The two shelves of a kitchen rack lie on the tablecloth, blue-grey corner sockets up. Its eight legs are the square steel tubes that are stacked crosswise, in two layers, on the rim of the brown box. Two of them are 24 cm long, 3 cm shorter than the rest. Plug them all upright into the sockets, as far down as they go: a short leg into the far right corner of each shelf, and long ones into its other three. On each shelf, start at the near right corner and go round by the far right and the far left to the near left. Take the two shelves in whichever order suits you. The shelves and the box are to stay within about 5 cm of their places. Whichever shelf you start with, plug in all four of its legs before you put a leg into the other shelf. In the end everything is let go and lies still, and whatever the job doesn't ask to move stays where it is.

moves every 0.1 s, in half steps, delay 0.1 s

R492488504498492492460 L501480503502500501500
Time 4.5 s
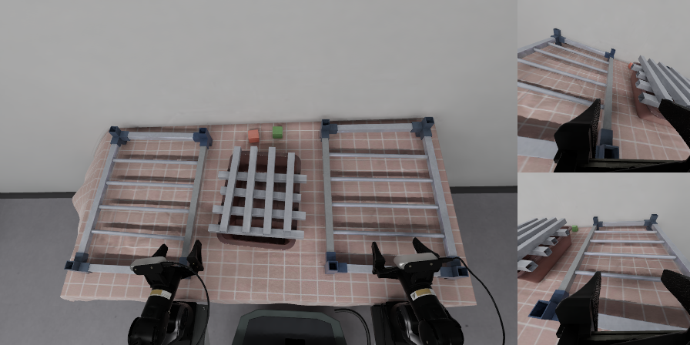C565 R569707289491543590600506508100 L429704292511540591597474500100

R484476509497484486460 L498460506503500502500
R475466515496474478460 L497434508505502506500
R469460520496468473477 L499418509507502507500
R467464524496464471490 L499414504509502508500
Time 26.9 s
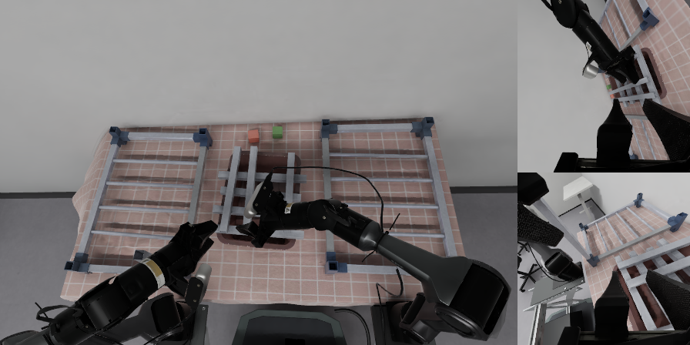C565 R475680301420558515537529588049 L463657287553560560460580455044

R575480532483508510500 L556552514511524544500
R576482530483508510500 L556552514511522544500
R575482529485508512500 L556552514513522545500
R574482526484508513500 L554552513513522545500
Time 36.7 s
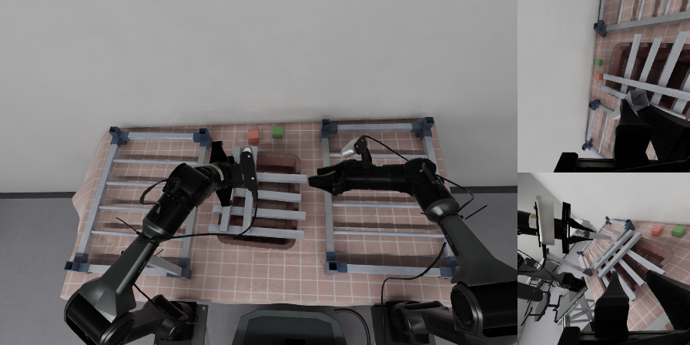C565 R518674323412542524547561564049 L470669330520583552512551415020

L481472557496462459490
L480474559498462460490
L476472561498462460490
L475472562501462460490
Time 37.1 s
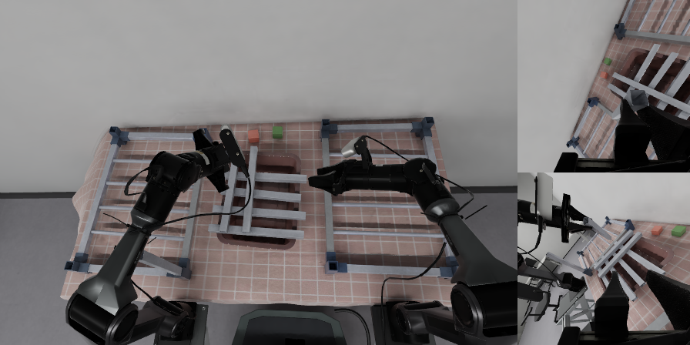C565 R518674323412542524547561564049 L465665338524580555537544418020

L471470565502460458490
L468468568504460459490
L464466570505460457490
L462466571506462458490
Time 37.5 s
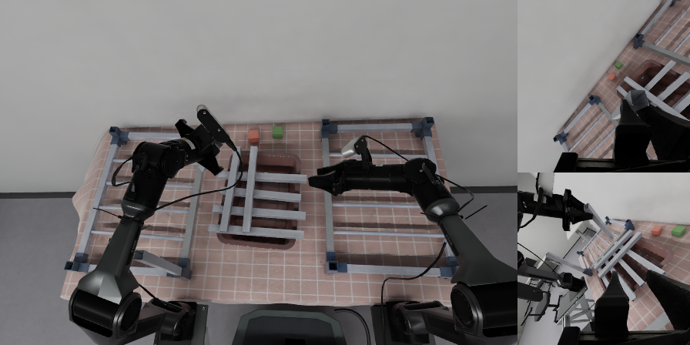C565 R518674323412542524547561564049 L459661346527576560561535429020

L459466571506462458490
L459468571508462457490
L458472573508462457490
L457474575509462458490
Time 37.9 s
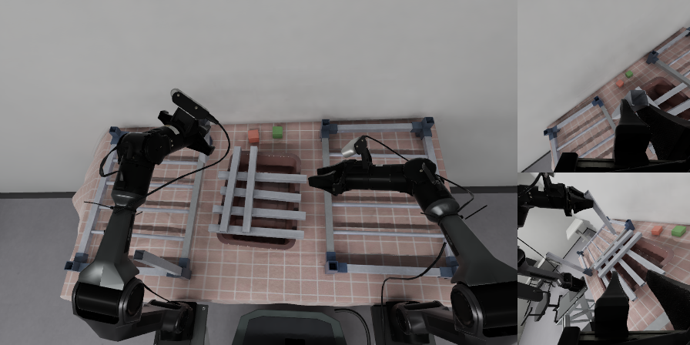C565 R518674323412542524547561564049 L452657356528569566579523443020

L454478575509462458490
L454480575510462456490
L451482576511462455490
L450480577513462456490
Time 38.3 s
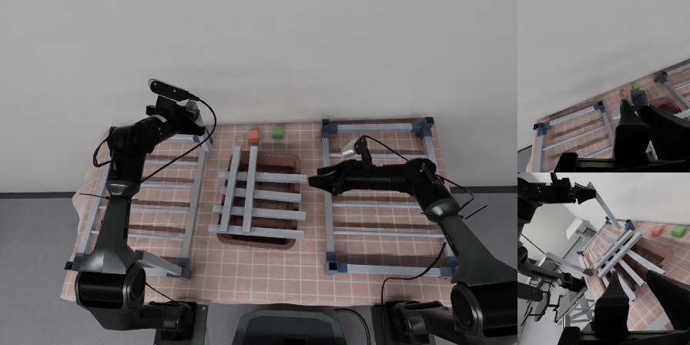C565 R518674323412542524547561564049 L445655366527562573591508460020

L444478578515462457490
L441478576516464458490
L455482556514472468490
L457492546514478473490
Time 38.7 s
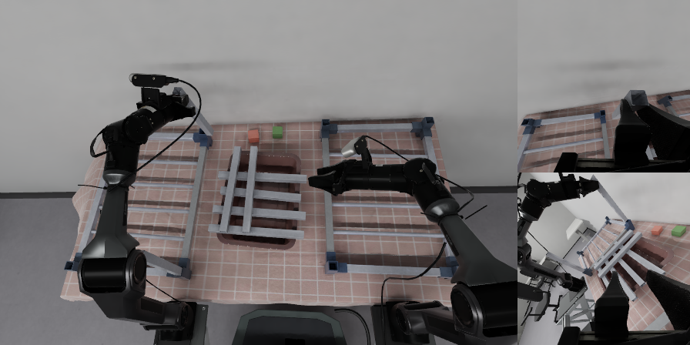C565 R518674323412542524547561564049 L437654376524554581597492477020

L457500538512480475490
L458506537511482476490
L465510530510486482490
L473516518507490490490
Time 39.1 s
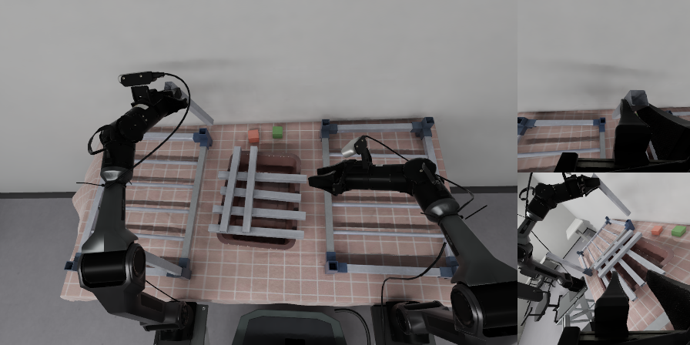C565 R518674323412542524547561564049 L432654381523548585597482484020

L480520511504492493490
L481520507503494495490
L481518507505494496490
L483508508506494495490
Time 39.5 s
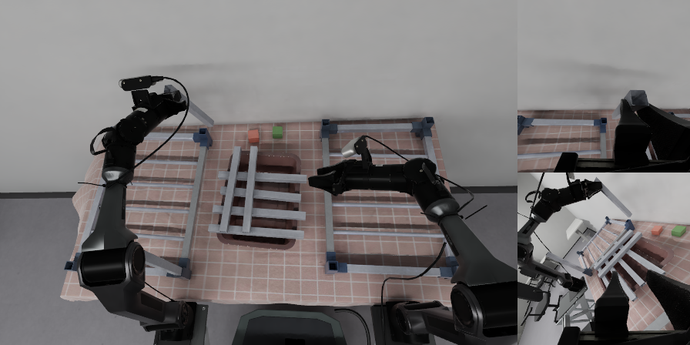C565 R518674323412542524547561564049 L431658382523547585597480485020

L481506507506492495490
L481504504506492495490
L479508503505492496490
L481502504505492496490
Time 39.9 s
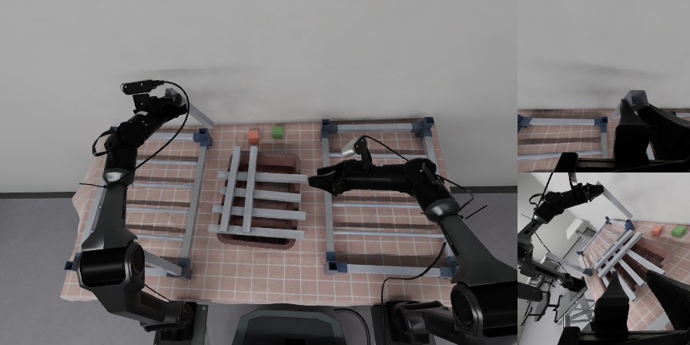C565 R518674323412542524547561564049 L430661382523547585597480485020

L482496505505492496490
L484492506505492496490
L484490506505492496490
L484490506505492496490
L484490506505492496490
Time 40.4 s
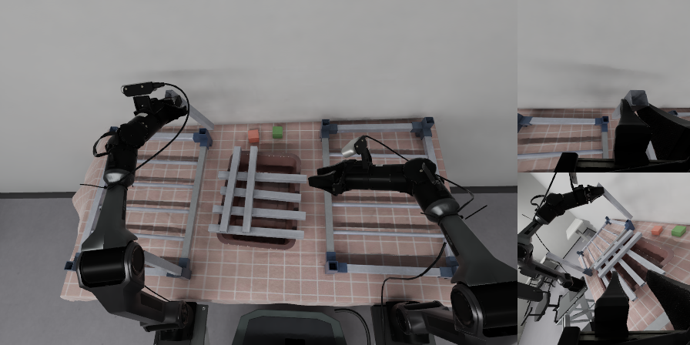C565 R518674323412542524547561564049 L430662381523547585597480485020

L488492504505494496490
L492496502
hold
hold
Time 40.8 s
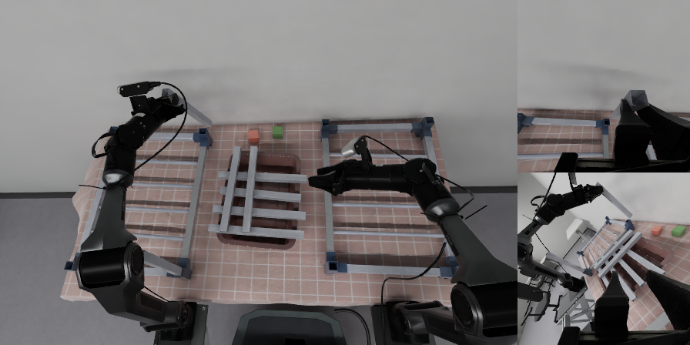C565 R518674323412542524547561564049 L428661382521545587597478488020

hold
hold
L495504497
L489510495
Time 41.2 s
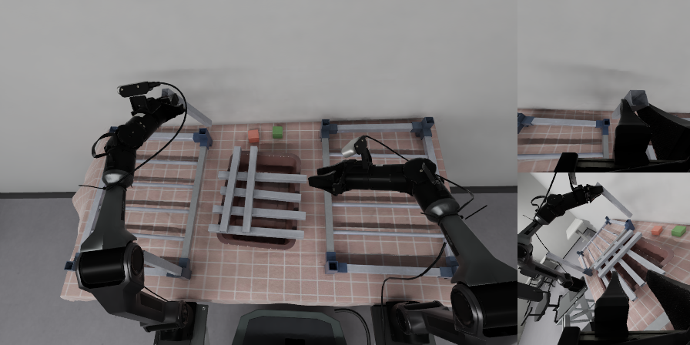C565 R518674323412542524547561564049 L428661382521544587597478488020

L483514493
L480516494499498502490
L483520493
L487522491
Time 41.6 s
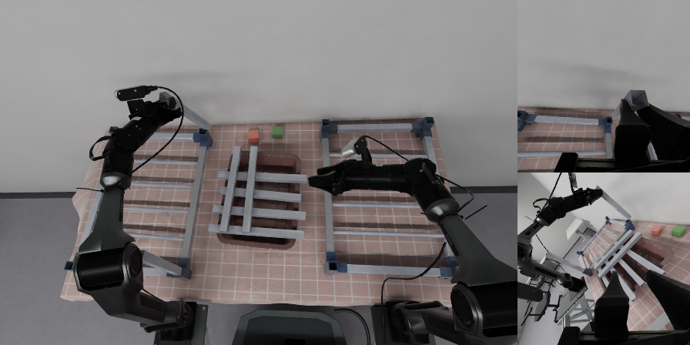C565 R518674323412542524547561564049 L425664381521545587597479488020

L493526493
L495528497
L497526498
L498526499
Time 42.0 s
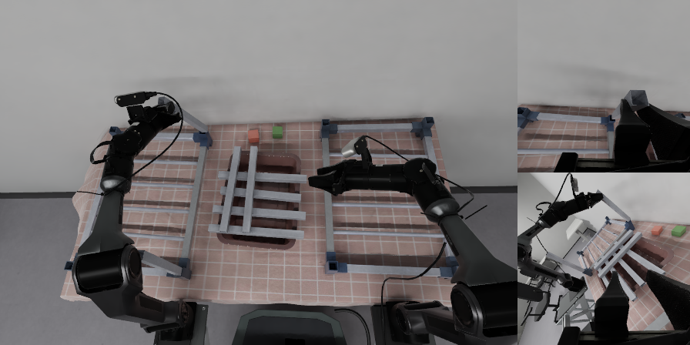C565 R518674323412542524547561564049 L423667380520544588597479489020

L495524494
L491522492
L486522488494504501490
L484522484494504501490
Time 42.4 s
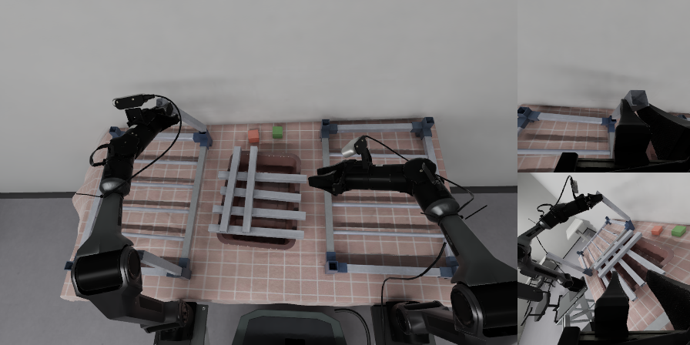C565 R518674323412542524547561564049 L422667379519542589597478489020

L486520481494504501490
L485516483493504503490
L486514485495504504490
L486512485497504505490
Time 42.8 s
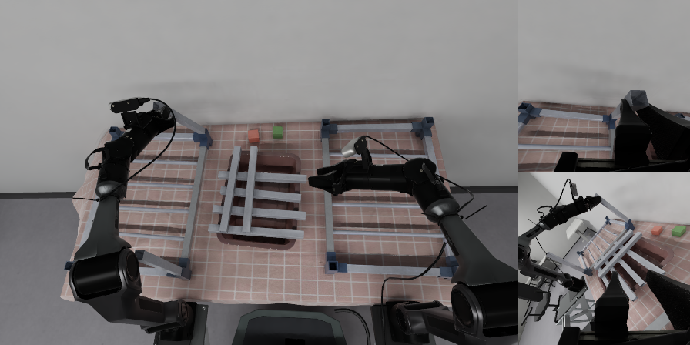C565 R518674323412542524547561564049 L420668377520543588597476489020

L495512494493504510490
L505512503490504515490
L514512515487504520490
L521512522484504520490
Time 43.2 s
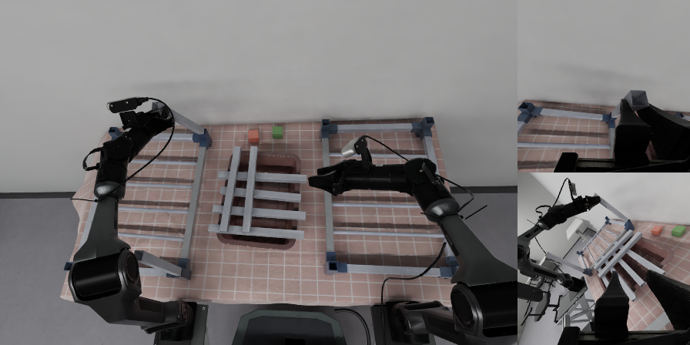C565 R518674323412542524547561564049 L420667377520544587597477490020

L524514526484502520490
L525516527484502520490
L529514532484502520490
L531512533482500519490
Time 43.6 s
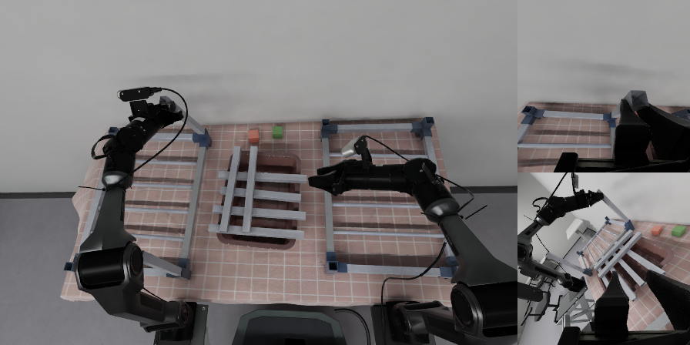C565 R518674323412542524547561564049 L425667381516552584598486490020

L526510530484500516490
L521508526487500515490
L519508522491500513490
L517508521492500512490
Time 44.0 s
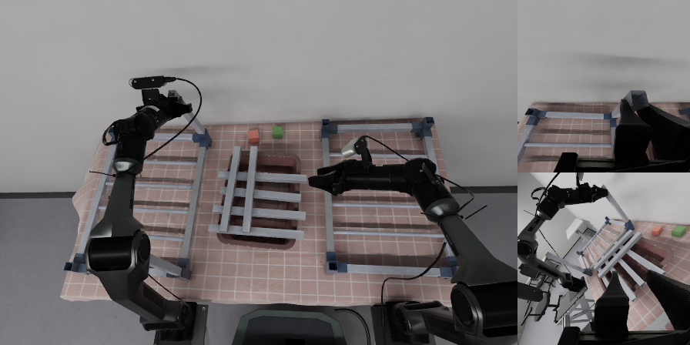C565 R518674323412542524547561564049 L429667385512559580599493491020

L516506518493500510490
L510504514494500508490
L510502514496498507490
L512502515496498507490
